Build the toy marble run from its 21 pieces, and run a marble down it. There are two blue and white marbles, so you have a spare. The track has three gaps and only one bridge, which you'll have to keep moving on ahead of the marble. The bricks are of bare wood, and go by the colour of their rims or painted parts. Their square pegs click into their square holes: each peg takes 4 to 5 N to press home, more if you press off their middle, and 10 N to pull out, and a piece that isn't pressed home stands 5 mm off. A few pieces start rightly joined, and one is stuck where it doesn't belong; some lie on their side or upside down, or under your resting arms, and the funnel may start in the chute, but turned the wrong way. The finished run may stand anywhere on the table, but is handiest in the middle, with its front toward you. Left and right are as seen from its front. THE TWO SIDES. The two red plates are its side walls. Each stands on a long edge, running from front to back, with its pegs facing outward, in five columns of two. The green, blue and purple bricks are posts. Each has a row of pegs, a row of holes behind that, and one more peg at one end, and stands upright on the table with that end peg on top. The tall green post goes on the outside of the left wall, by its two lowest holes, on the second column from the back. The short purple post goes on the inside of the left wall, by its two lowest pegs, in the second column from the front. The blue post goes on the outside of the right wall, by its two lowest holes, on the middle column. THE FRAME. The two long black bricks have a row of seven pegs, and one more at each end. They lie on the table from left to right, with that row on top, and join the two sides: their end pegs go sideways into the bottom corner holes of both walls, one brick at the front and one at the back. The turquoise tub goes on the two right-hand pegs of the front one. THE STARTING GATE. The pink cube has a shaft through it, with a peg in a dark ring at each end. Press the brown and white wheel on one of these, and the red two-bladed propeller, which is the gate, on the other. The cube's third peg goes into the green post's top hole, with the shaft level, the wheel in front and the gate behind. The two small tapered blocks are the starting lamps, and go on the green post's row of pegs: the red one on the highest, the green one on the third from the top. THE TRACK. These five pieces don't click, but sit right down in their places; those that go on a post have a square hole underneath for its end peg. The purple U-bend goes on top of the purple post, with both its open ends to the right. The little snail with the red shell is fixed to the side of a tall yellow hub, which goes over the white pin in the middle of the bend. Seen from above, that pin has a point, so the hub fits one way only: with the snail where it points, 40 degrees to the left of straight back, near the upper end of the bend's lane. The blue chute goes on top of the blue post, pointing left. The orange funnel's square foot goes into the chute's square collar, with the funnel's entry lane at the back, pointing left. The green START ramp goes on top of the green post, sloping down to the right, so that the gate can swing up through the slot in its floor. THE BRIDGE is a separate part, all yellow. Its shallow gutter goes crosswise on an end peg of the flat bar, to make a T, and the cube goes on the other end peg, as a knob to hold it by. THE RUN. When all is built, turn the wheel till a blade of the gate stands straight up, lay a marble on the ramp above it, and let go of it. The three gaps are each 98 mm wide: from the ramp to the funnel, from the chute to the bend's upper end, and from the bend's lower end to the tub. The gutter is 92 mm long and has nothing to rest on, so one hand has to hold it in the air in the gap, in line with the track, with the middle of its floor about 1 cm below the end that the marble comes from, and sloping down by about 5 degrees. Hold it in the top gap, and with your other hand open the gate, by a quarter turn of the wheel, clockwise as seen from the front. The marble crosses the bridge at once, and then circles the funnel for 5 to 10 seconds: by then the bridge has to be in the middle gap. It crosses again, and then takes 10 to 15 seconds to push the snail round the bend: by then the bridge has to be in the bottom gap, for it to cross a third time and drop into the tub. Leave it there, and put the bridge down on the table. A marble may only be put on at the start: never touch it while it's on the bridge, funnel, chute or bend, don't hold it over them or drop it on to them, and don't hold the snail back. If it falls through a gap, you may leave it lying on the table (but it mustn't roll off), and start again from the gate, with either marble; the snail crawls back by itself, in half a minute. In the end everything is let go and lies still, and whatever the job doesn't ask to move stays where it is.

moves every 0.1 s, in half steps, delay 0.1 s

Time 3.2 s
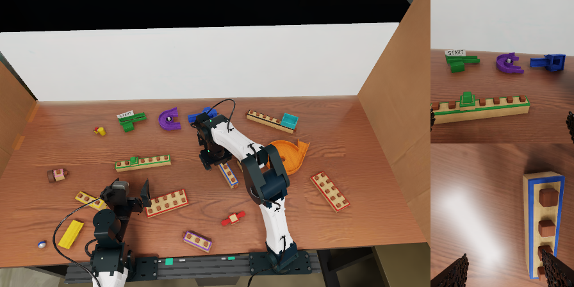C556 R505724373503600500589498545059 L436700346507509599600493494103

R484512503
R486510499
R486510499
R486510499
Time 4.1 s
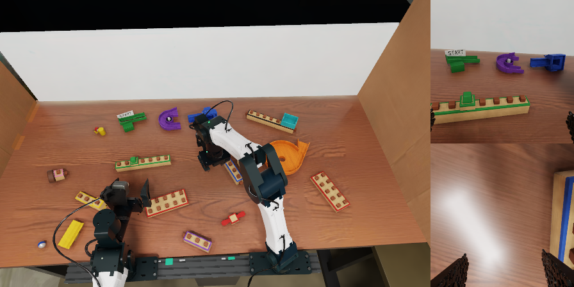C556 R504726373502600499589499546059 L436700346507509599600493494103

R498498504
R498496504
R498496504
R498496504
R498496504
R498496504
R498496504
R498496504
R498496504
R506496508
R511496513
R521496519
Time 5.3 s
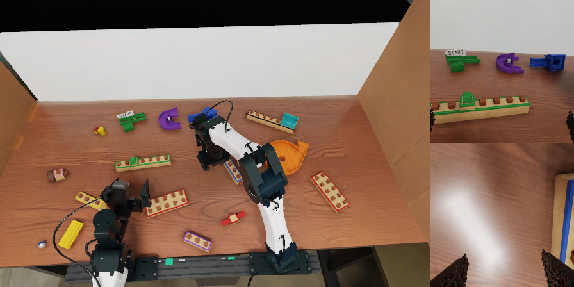C556 R503726374501600500589499546059 L436700346507509599600493494103

R527496524
R542496532498498500500
R552494537500496500500
R542496528
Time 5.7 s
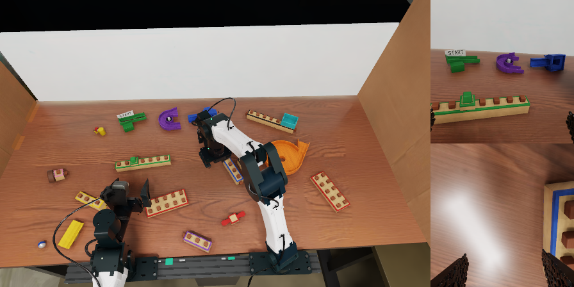C556 R505725378500600501589499545059 L436700346507509599600493494103

R539496522498494500500
R535496520498494500500
R537496522
R535496520
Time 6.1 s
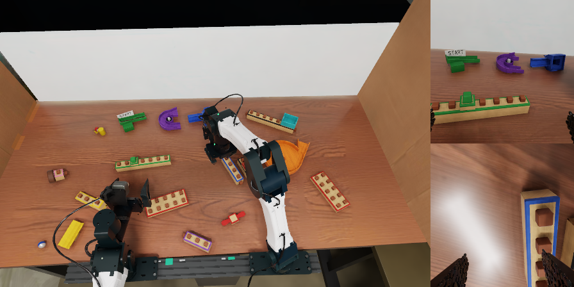C556 R510725381500600501589500546059 L436700346507509599600493494103

R527498514
R523498511500496500488
R525498511498496500488
R527498514498496500494
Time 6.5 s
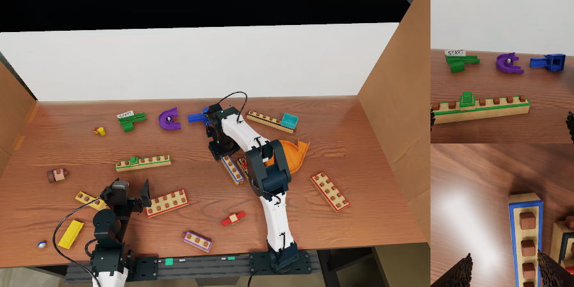C556 R513724384500600501588500547050 L436700346507509599600492494103

R529498514
R525498511
R522498507
R516500505
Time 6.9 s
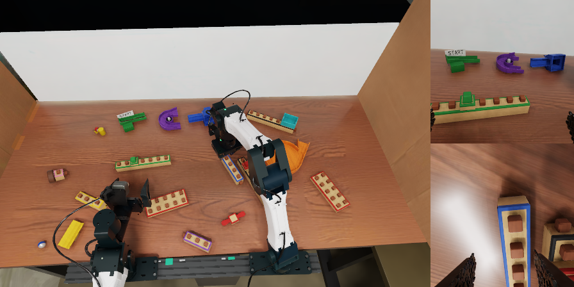C556 R515724385500600501588500548047 L436700346507509599600492494103

R514500503
R514500503
R514500503
R514500501
R514500501
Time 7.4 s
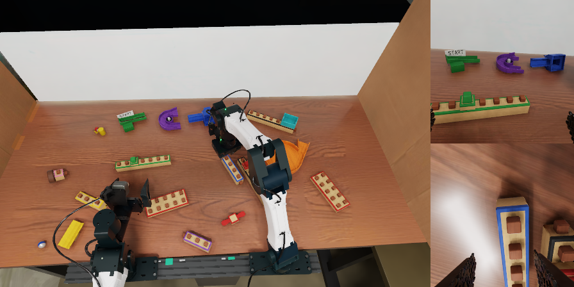C556 R515724386500600501588500548047 L436700346507509599600492494103

R512500501
R512500501
R510500501
R508500500
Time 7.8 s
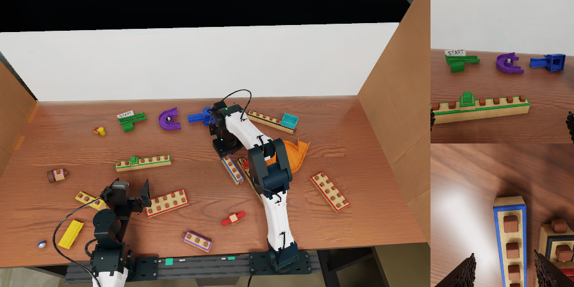C556 R516724386500600501588500548047 L436700346507509599600492494103

R506500500
R506500500
R506500500
R506500500
hold
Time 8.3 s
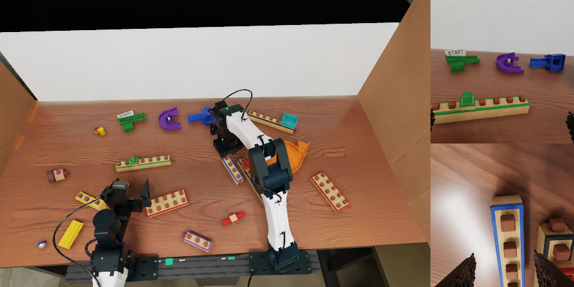C556 R516724386500600500587500548047 L436700346507509599600492494103

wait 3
R500508498
R500516498
R502532496
R504546494
R509564486494500498500
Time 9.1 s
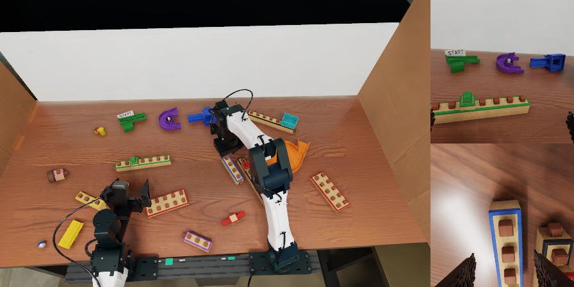C556 R516725387499600502587500549047 L436700346507509599600492494103

R509574484492500496500
R509568484492502496500
R509558484494502496500
R509544484494502496500
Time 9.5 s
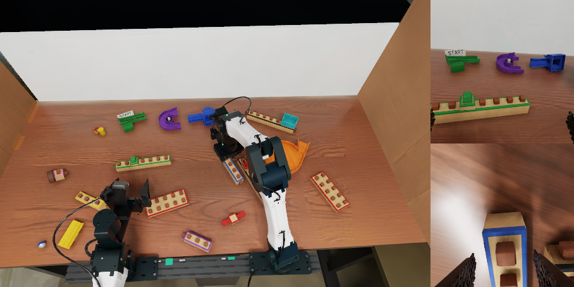C556 R517734387499600501587500549047 L436700346507509599600492494103

R509536486
R509530486
R509526486
R509520486
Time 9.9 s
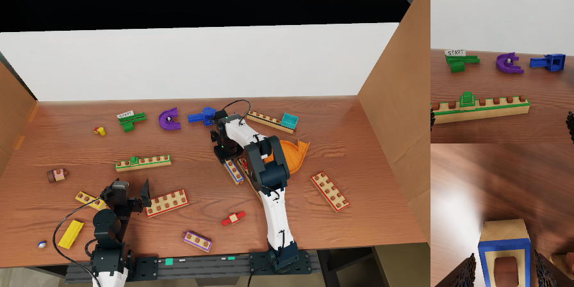C556 R517737387500600500587500549047 L436700346507509599600492494103

R509518486
R509518486
R509518486
R507516488
R509516488
R507512490
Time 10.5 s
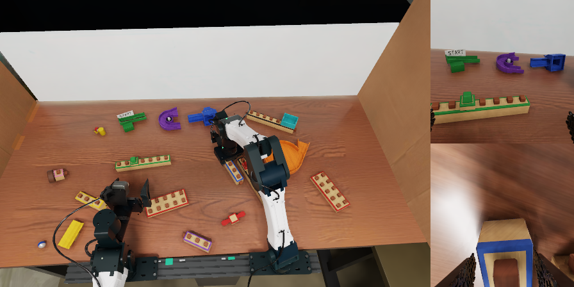C556 R517738386500600500587500549047 L436700346507509599600492494103

R506512492
R506510492
R506510492
R506510492
R506510492
R506510492
R506510492
R504508494
R502504498
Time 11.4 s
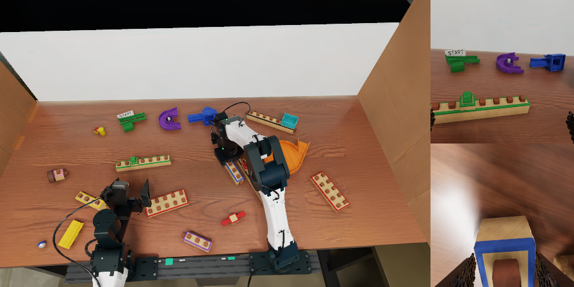C556 R517739385500600499587500549047 L436700346507509599600492494103

hold
hold
R500502500500500500460
R500502500500500500460
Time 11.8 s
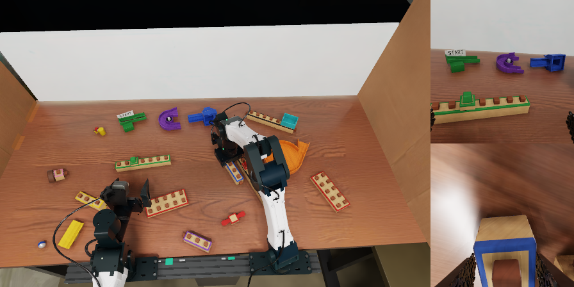C556 R517739385501600499587500549039 L436700346507509599600492494103

R500502500500500500470
R500502500500500500470
R500502498500500500470
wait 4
R500492498
R500482498
R500468498
R500454500
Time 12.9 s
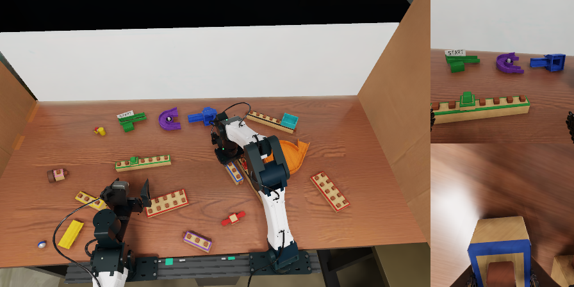C556 R518739385501600498587500548031 L436700346507509599600492494103

R502430496
R502406496510500505490
R509380480514500505490
R518362465518500507490
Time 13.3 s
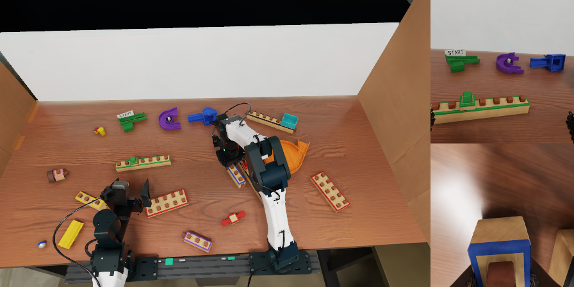C556 R520736380503600492588501548031 L436700346507509599600492494103

R538378458516508505490
R556406461510516505490
R558436469506520502490
R567458488504528502490
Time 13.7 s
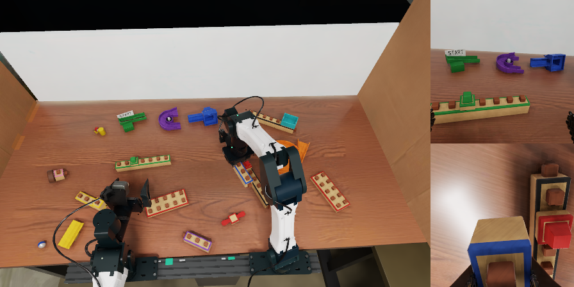C556 R526721374501600497590500544031 L436700346507509599600492494103

R572470506506534502490
R561474512506532500490
R563476514506534500490
R565476516508536500490
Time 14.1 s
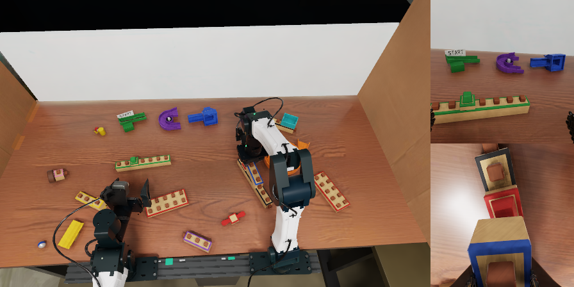C556 R538720374501600496596500528031 L436700346507509599600492494103

R559478513508532500490
R563480512506534500490
R567480512508536500490
R560480509508532502490
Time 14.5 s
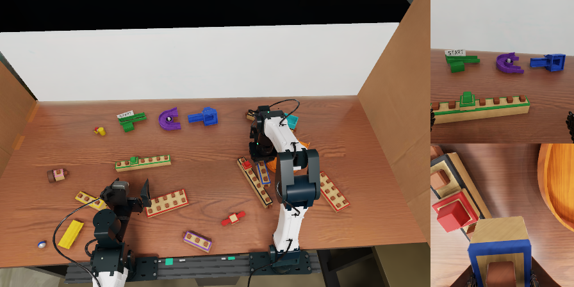C556 R549721376501600495599500510031 L436700346507509599600492494103

R564484506506534500490
R568484506506536500490
R560484505506532500490
R566486502506536500490
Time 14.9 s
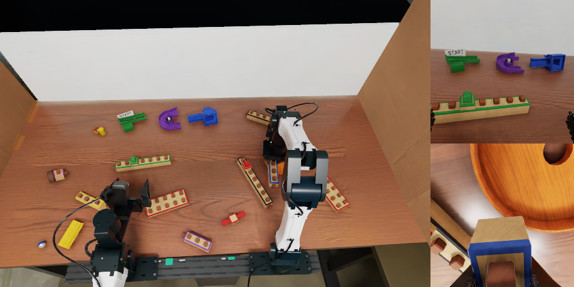C556 R561721377500600496600499491031 L436700346507509599600492494103

R568490498504536500490
R560490497504532500490
R564492494504534500490
R567496490502536500490
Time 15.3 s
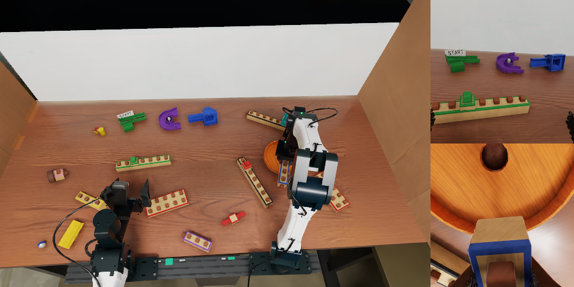C556 R573721376500600497596499473031 L436700346507509599600492494103

R559496489502534500490
R563496488502534500490
R567500484502536500490
R559500485502532502490
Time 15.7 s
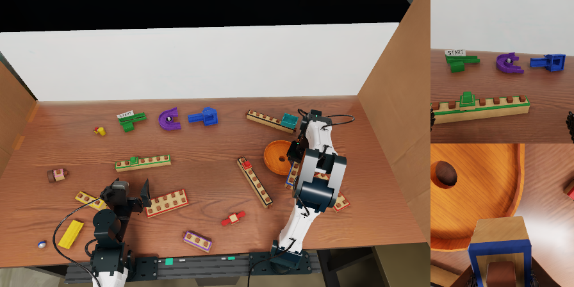C556 R584722374500600498590499456031 L436700346507509599600492494103

R561500479500536502490
R564500476500536502490
R555500479502532502490
R558500475502534500490
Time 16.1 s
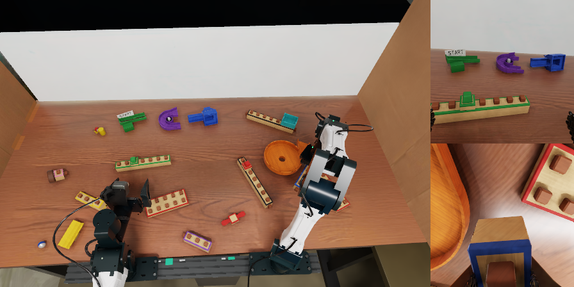C556 R596723369499600497579499439031 L436700346507509599600492494103

R560500471502536502490
R552500473502534502490
R556502469502536502490
R552502469502534502490
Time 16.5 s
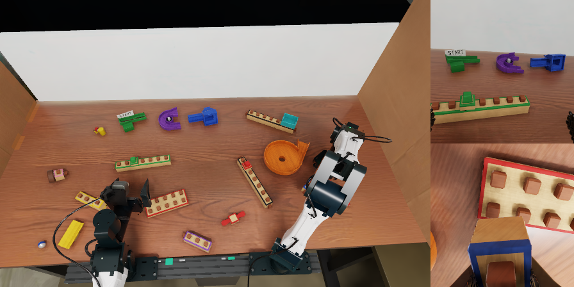C556 R606724364499600498567499425031 L436700346507509599600492494103

R548500471502532502490
R540504472502528500490
R531508480502522500490
R525508481502518502490
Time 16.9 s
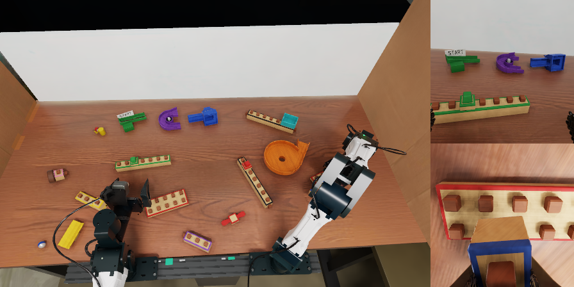C556 R614726359499600498553499415031 L436700346507509599600492494103

R521506485502516502490
R512502493502512500490
R504504500502508500490
R500506502
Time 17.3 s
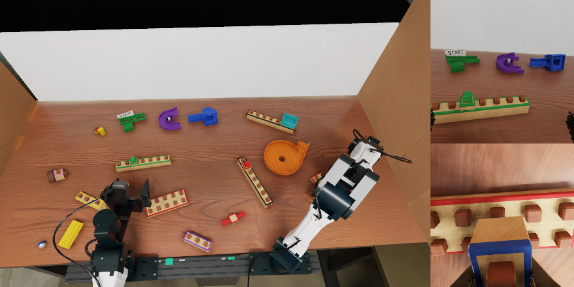C556 R617728356499600498547499412031 L436700346507509599600492494103

R500510502
R500510502
R502512502
R502506502
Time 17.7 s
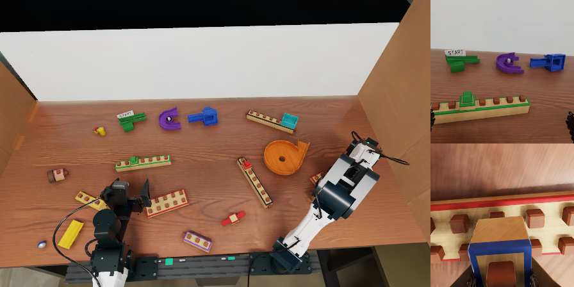C556 R617731356499600498546499411031 L436700346507509599600492494103

hold
R500496502
R502494504
R502494504
R502494504
R502494504
R502494504
R502494504
R502494504
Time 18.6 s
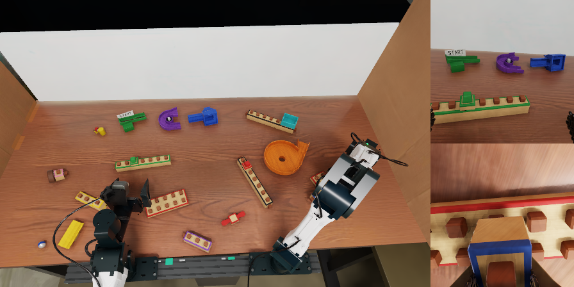C556 R617732356498600498546499411031 L436700346507509599600492494103

R502494504
R502494502
R504494502
R504494502
R504498506
R503502510
R501502510
R501500510
R503496510
